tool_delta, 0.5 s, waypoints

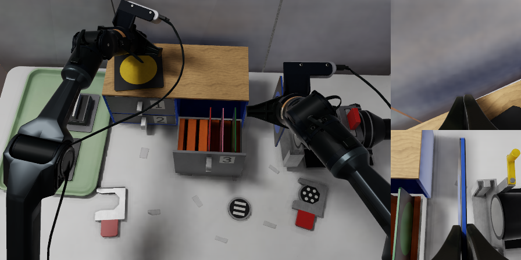R 180 701 399, 3 84 55, 100 -3 -2, 4. L -132 778 643, 31 69 65, 90 -1 -43, 0. Camera 956, 0 90 45, 100 0 0

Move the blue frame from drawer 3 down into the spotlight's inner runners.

R497570530506493495496 L500500500
